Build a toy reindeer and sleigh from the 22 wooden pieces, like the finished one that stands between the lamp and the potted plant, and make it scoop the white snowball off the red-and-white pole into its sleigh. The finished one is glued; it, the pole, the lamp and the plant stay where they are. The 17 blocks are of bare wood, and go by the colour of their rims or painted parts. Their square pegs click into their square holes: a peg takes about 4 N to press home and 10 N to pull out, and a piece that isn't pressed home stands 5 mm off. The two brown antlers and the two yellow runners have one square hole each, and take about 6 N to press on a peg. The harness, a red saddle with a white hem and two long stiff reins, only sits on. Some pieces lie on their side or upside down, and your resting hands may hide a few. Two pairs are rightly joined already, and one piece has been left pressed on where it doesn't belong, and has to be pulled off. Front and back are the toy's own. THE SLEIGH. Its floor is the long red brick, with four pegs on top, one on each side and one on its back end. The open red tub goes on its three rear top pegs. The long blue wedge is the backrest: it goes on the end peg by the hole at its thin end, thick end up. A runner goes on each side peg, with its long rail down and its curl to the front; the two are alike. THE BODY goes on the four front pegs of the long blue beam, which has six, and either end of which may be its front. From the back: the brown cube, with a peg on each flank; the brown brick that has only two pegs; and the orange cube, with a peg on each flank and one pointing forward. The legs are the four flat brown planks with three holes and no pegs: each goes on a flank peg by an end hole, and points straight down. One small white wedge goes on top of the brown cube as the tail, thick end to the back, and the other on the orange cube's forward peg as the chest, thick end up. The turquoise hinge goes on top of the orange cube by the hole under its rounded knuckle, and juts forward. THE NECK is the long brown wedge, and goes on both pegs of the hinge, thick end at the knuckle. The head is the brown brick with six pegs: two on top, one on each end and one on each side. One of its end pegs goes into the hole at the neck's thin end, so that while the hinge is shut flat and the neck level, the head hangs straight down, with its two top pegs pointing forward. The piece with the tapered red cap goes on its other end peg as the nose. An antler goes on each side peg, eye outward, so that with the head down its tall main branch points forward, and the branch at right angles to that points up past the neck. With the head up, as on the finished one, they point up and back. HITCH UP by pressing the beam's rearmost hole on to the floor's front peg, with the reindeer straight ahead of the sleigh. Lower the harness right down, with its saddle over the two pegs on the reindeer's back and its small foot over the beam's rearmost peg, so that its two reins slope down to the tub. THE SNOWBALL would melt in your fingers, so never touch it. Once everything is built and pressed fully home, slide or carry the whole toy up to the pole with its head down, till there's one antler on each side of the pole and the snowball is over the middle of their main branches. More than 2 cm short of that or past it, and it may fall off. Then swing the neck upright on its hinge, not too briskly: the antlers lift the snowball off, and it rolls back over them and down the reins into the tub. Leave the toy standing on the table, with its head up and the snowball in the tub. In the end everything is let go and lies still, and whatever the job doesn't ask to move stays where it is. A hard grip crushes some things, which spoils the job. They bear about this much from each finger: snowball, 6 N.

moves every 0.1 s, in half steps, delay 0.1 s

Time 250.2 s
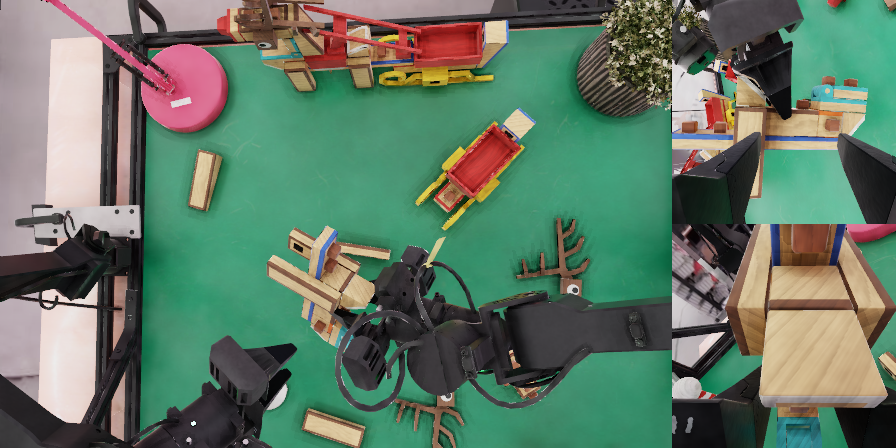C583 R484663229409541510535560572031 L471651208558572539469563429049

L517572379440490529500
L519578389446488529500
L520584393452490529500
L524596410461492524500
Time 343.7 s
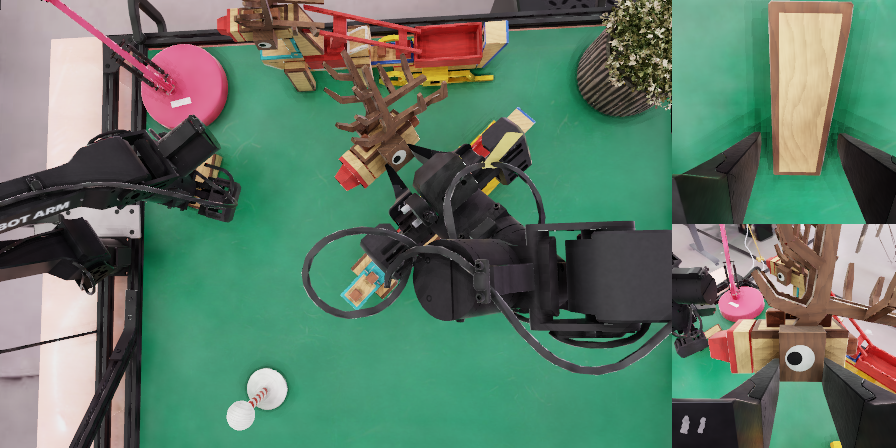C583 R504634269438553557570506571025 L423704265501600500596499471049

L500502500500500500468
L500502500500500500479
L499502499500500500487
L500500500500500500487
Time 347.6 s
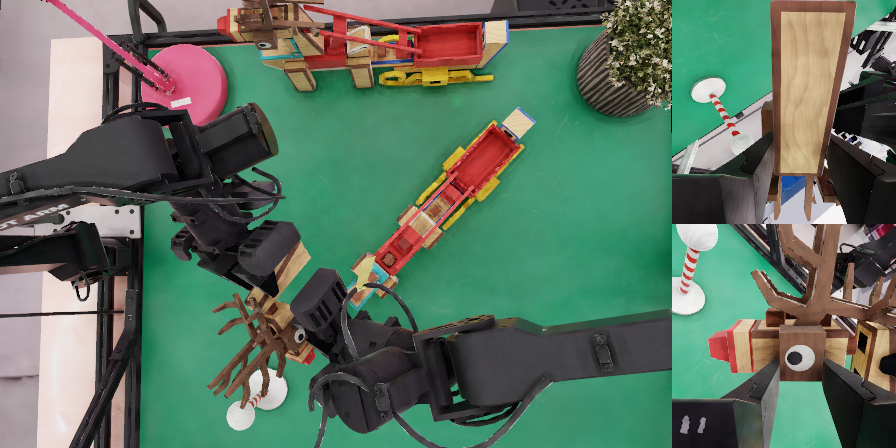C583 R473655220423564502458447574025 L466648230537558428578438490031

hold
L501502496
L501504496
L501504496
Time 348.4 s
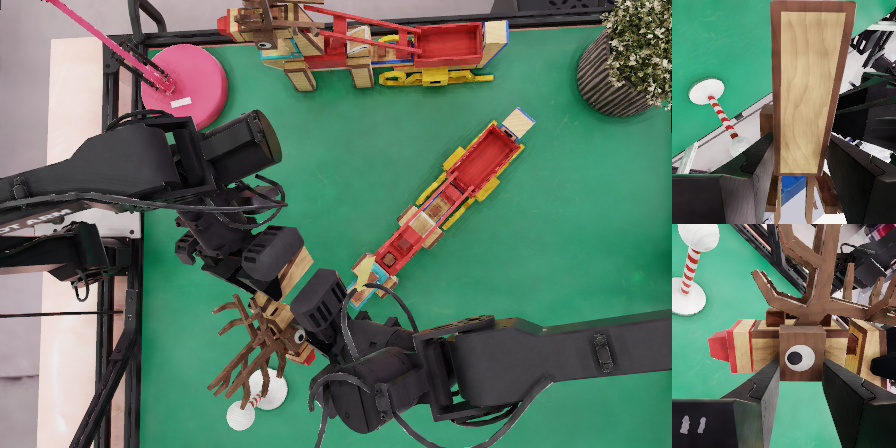C583 R473655220423564501457447574025 L466649229537558428578438490031

L504506493
L503506494499498499490
L500506492
L500506492
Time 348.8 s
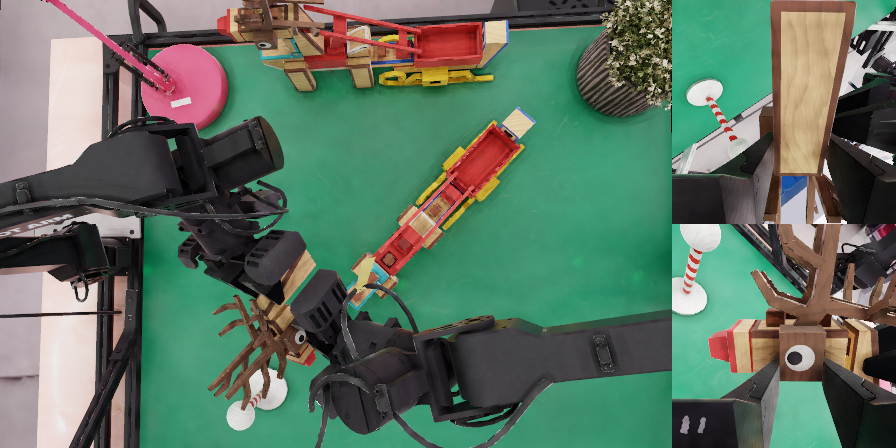C583 R473655220423564501457448573025 L467650228538558428578438491031

L501506493501498499490
L503504491
L504506493
L501506493
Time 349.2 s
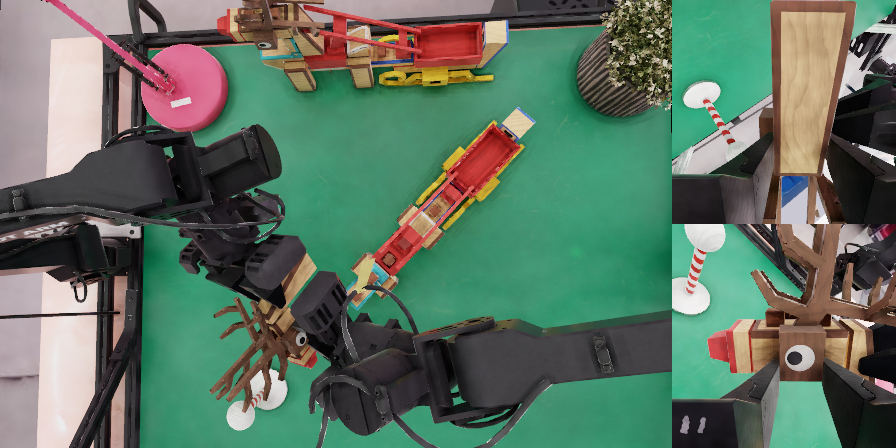C583 R473656219424565500456448573025 L467651226539558429578438492031

L500506492499500499490
L500508492
R500496503 L500508492497498500490
R499496504 L501508490
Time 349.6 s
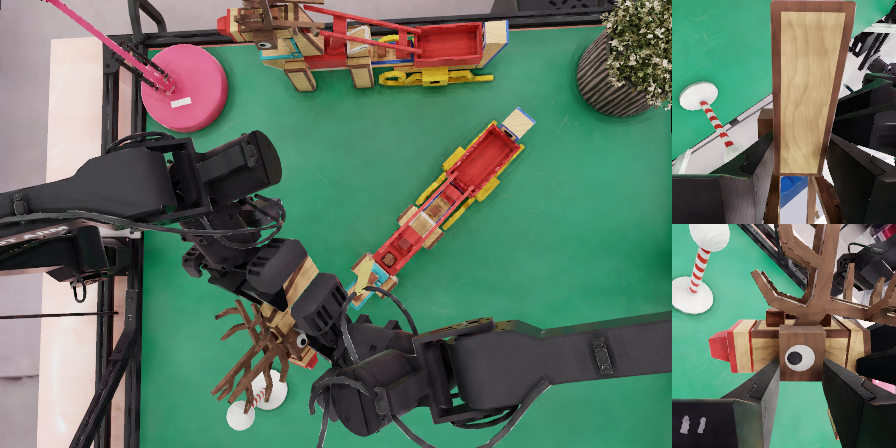C583 R474656219424565500455448573025 L467652225540557429577436492031

R499496504 L500508489499498499490
R497496506 L500500500
R499496507 L500500500
R499494507 L500500500
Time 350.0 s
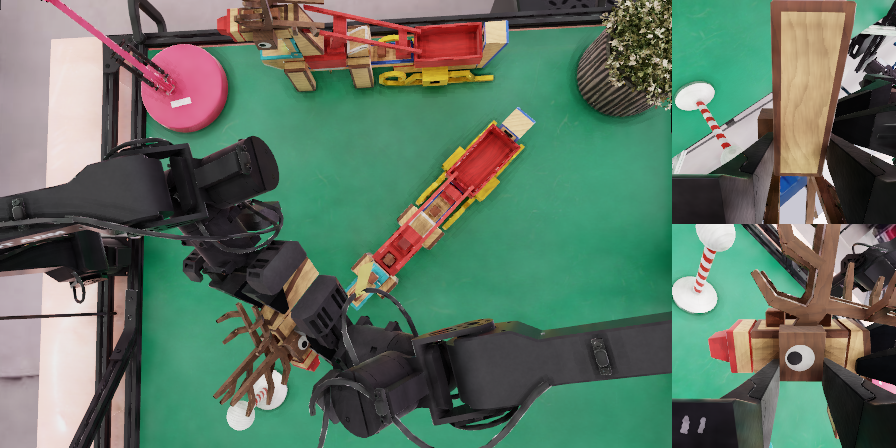C583 R474657218425566499454449573025 L468653225542557429577436494031

R499496504 L499500499
R497494506 L496498502
R497494506 L496500502
R499494504
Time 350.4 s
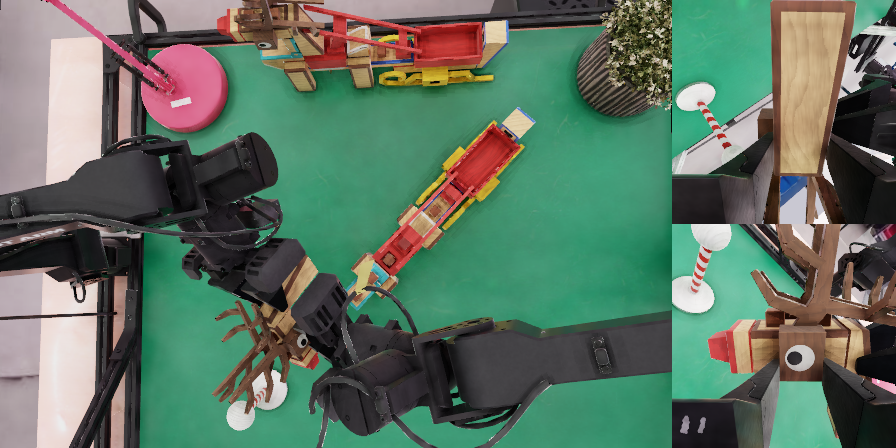C583 R474656219424565500455448573025 L467652225542556429576436494031

R499494504 L497494506500504503490
R499496501 L498486514502506504490
R499496501 L499484516502506504490
L499488513502504504490
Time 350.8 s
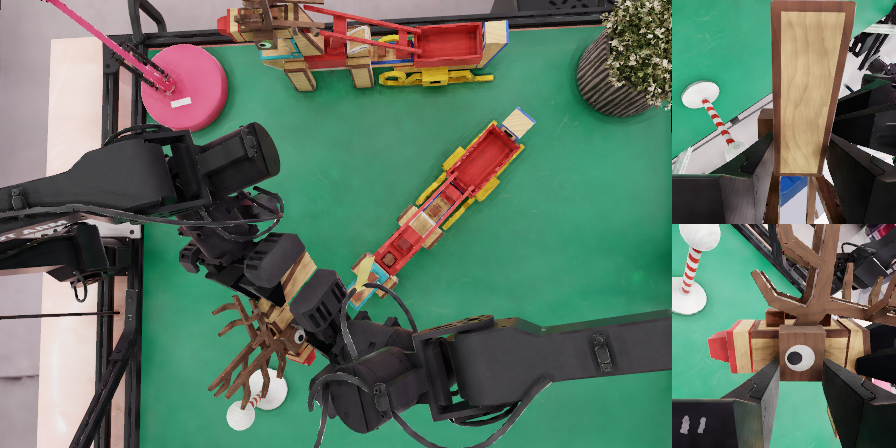C583 R473655220423564502457447573025 L467651227539558428577437492031

R501504496 L500494508
R501506496 L500498503
R501504496
R501506496
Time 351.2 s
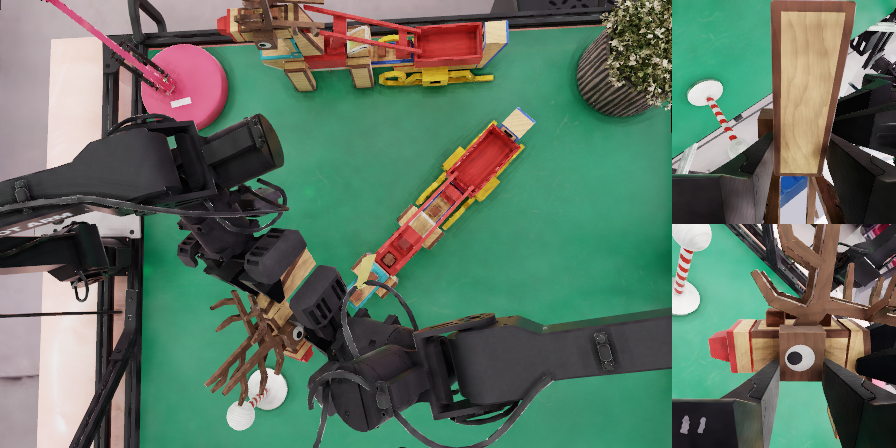C583 R473654221423563503459446574025 L467650228537559428578438490031

R501502496
R501504496
hold
L500498500500500500514
L500498500500500500514
L500500500500500500511
R499496504
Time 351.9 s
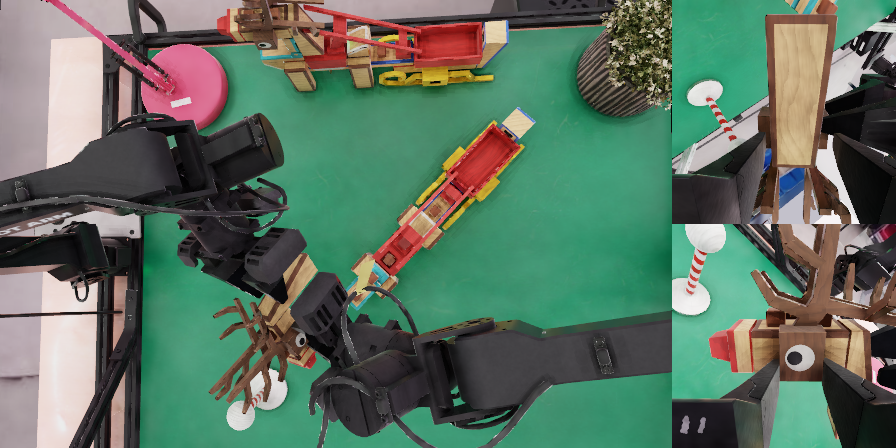C583 R473656219424565500456448573025 L467650228537559428578438490043

R499496507
R500496503
hold
R499496501 L491486519
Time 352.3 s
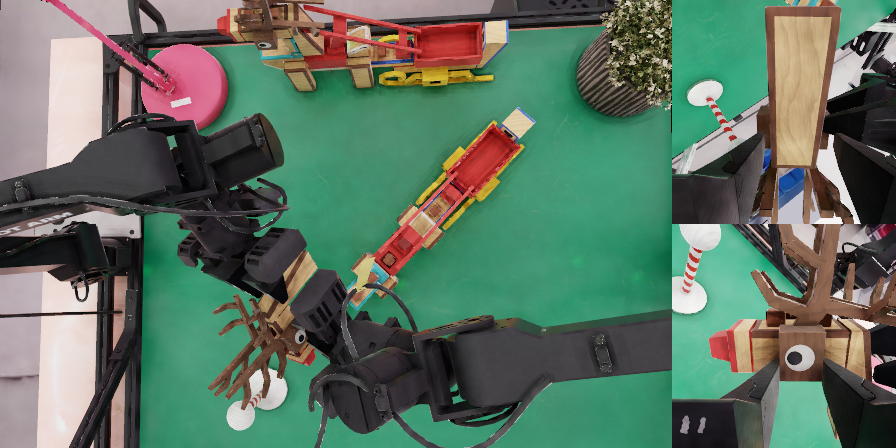C583 R473655220423564501457447573025 L467650228537559428578438490044

L481472535
L487480543515490498500
L496498540531480499500
L507506534531476499500
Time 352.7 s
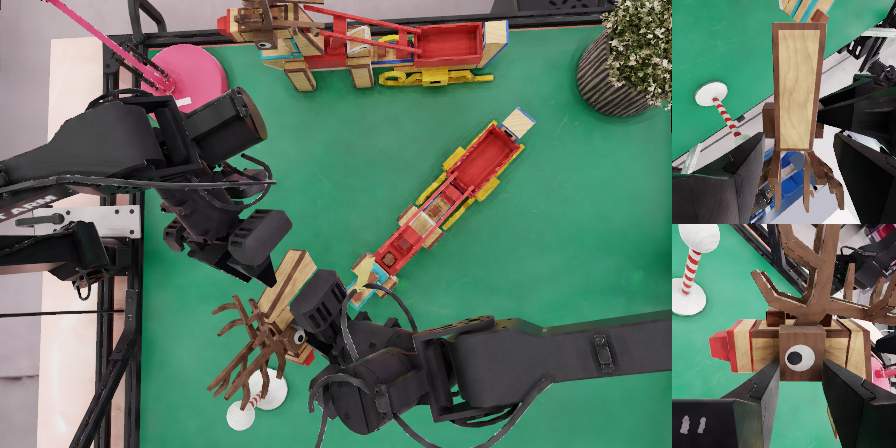C583 R473655220423564501457447573025 L465646236543565437578438489044

L508508524524480498500
L506504511513490498500
L502502504
hold
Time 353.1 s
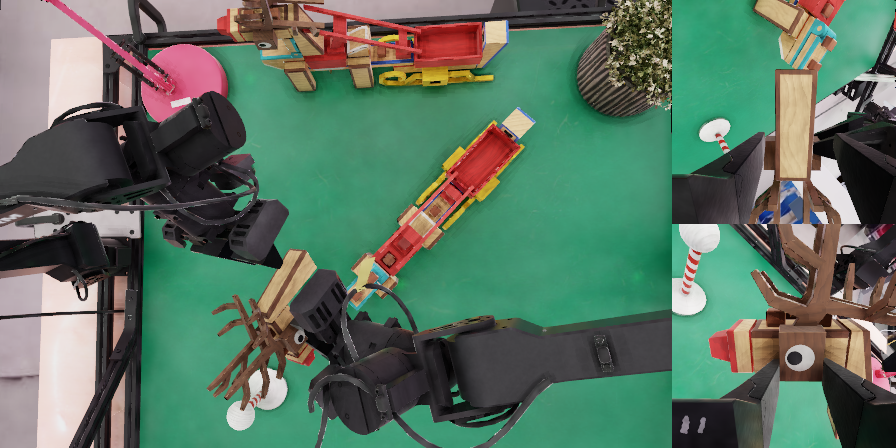C583 R473655220423564501457447573025 L466648239548571448579439490044

hold
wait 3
L508512491499498499500
L515520484
L519528477
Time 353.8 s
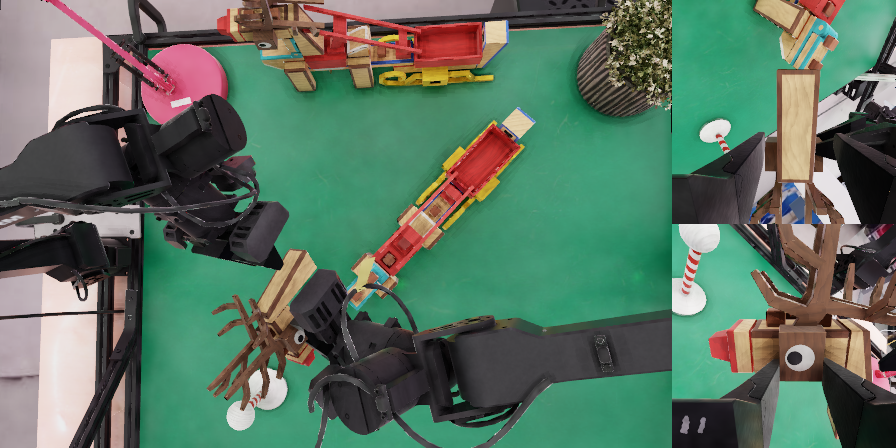C583 R473655220423564501457447573025 L467649238549570448578439490044

L519528479
L515524484
L511518488
L507510493
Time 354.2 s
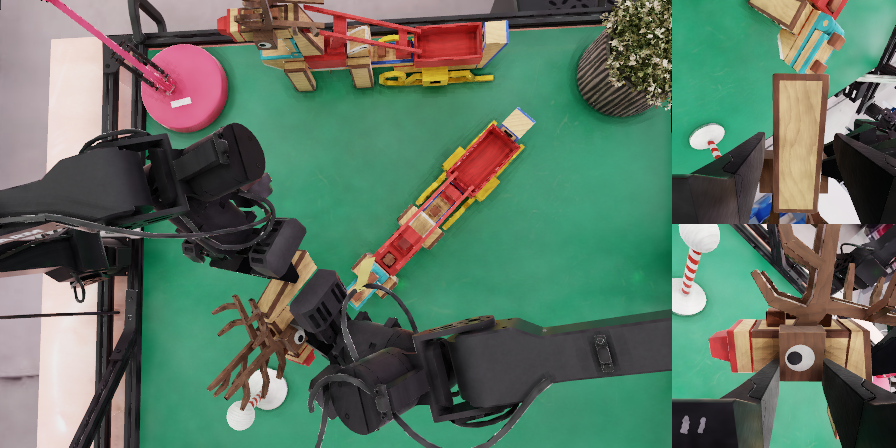C583 R473655220423564501457447573025 L470654234549570448578438490044

L504506496
L501504499500498500473
L500504500500498500473
L500502500499500501483
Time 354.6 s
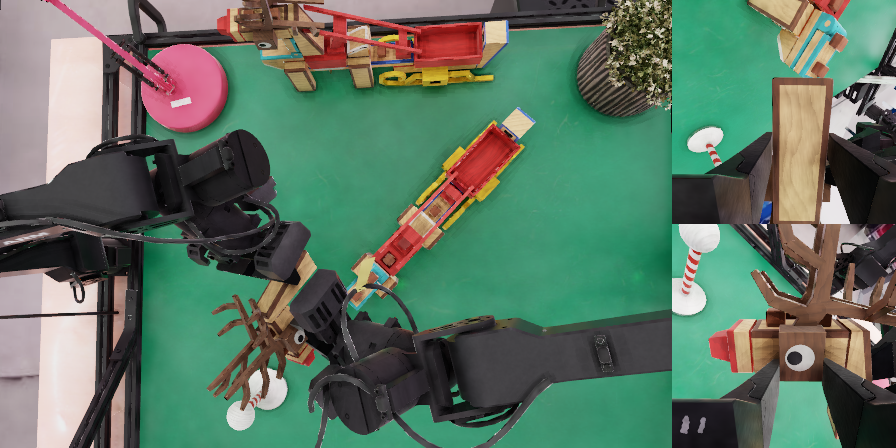C583 R473655220423564501457447573025 L471655233549570448578438491032

L500500500500500500486
L501500499500500500486
L499502499500500500486
hold
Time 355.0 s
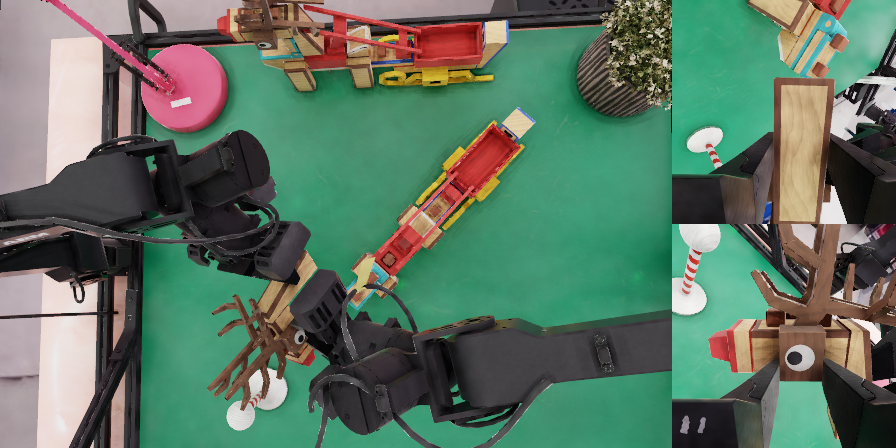C583 R473655220423564501457447573025 L471655233549570448578438491031

hold
R500500500500500500514
R500500500500502500514
R500500500500500500511
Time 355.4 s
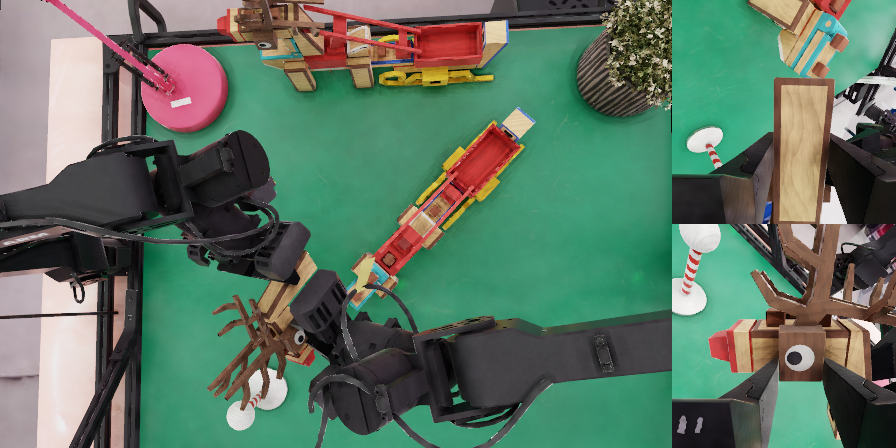C583 R473655220423564501457447573032 L471655233549570448578438491031

hold
hold
hold
hold
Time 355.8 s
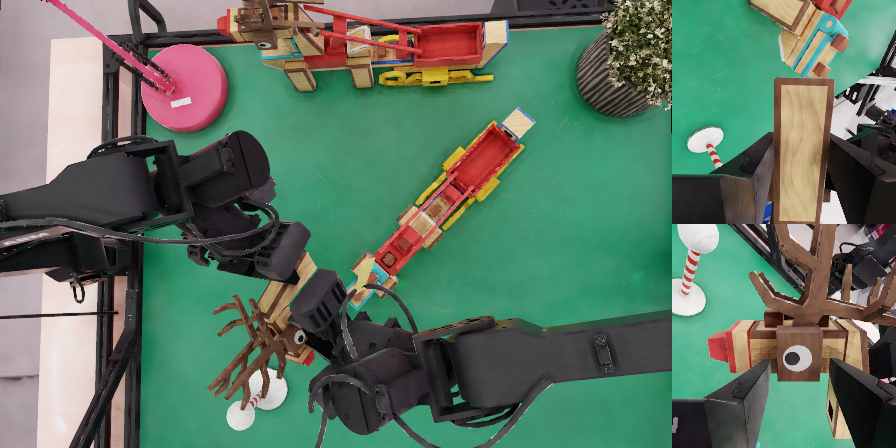C583 R473655220423564501458447574038 L471655233549570449578439491031

R521484498
R542466496
R557442515498498493500
R562430533494496486500
R570446565485494475500 L506476500501500501490
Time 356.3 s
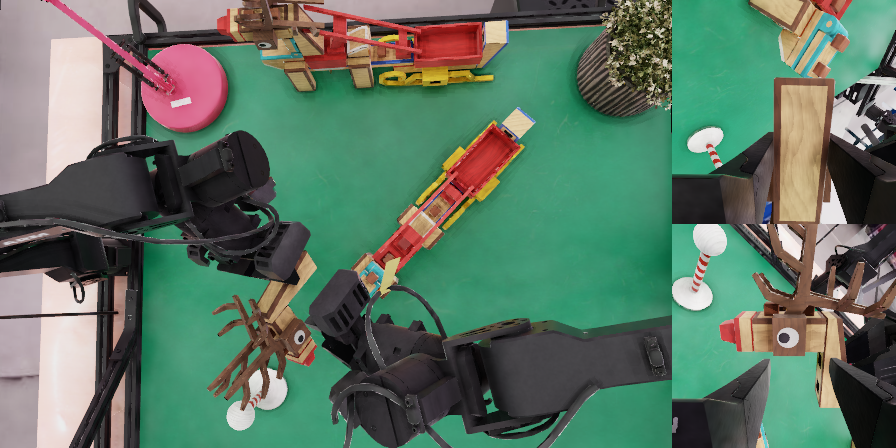C583 R481647222425566501455449574038 L471655233549570449578439491031

R578472586478490468500 L510454501504502501490
R584494595469490466500 L521454503520506508490
R588500587463490469500 L528466502535510516490
R583496569461492475500 L537492501547514519490
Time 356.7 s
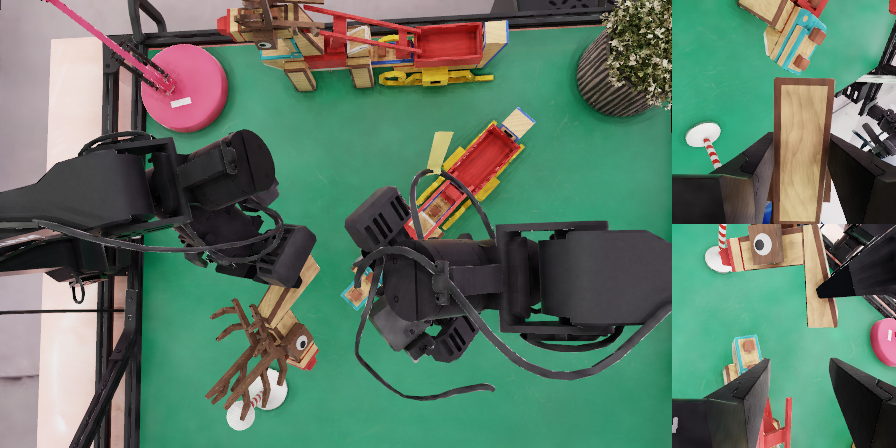C583 R497641239441579484443474578038 L474648233545576453580442483031

R577492558458496480500 L541514500552518521490
R562488542464498489500 L542532498556520519490
R551486531469500493500 L544536497556522516490
R526492513483498498500 L541538494554522515490
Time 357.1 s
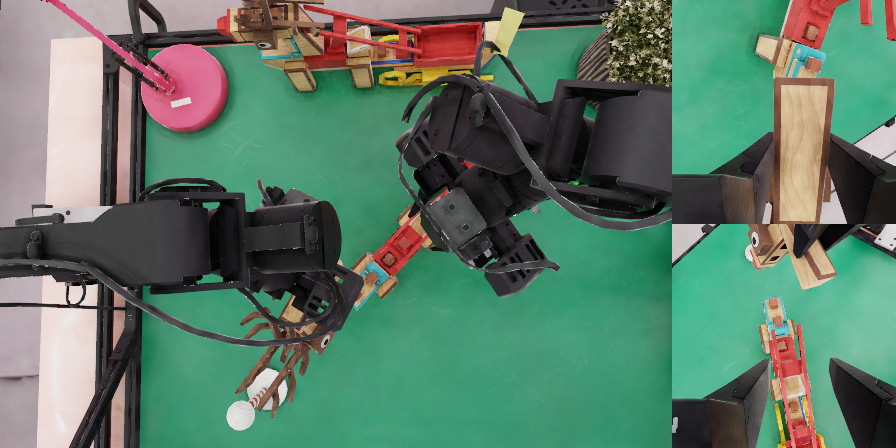C583 R511639250452579462440502580038 L482652231529593480582465455031

R507496504494498500500 L541536491553522514490
L534534490548520510490
L531534490543520507490
L522536494530514503490
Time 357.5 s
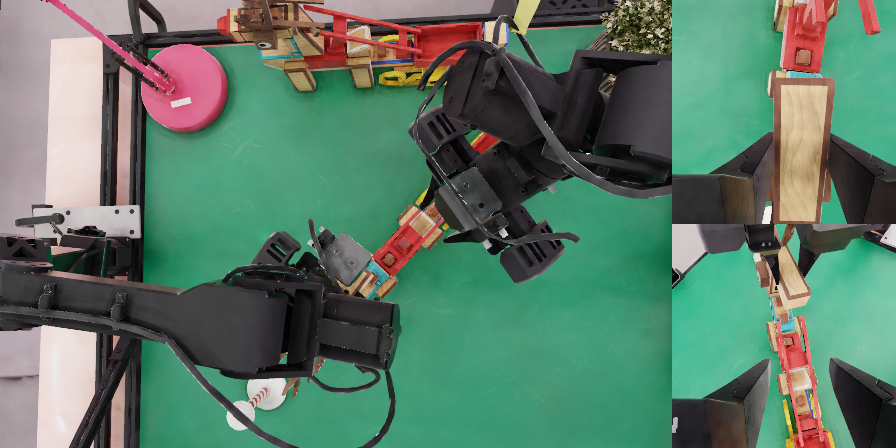C583 R513638252452577457440507580038 L489661229521597509575490435031

L517540494520510502490
L507526498510504501490
L503510500
hold
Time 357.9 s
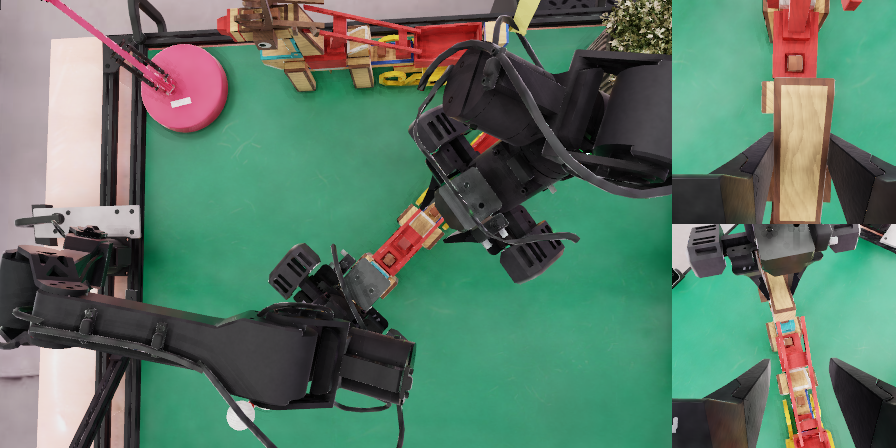C583 R513638252452577458440506580038 L491667227520596520571499430031

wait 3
L502500504
L504500507500500503490
L502502504
L500504503
hold
